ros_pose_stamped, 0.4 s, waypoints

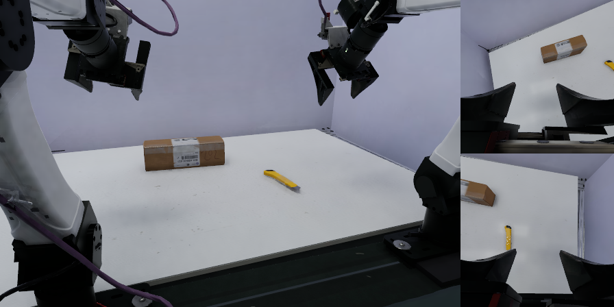R 329 -286 224, 71 -1 -71, 10 -99 11, 95. L 360 239 259, 88 -19 -44, -29 -95 -16, 95. Camera -358 205 355, 90 -28 -34, -30 -96 0
right_pose: {position: {x: 0.3289, y: -0.2857, z: 0.2239}, orientation: {x: 0.922, y: 0.065, z: 0.381, w: 0.032}}
right_gripper: {position: 0.0952}
left_pose: {position: {x: 0.3598, y: 0.2388, z: 0.2589}, orientation: {x: 0.832, y: -0.165, z: 0.530, w: 0.012}}
left_gripper: {position: 0.0947}

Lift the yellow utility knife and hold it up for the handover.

right_pose: {position: {x: 0.3358, y: -0.2574, z: 0.2012}, orientation: {x: 0.944, y: 0.068, z: 0.321, w: 0.027}}
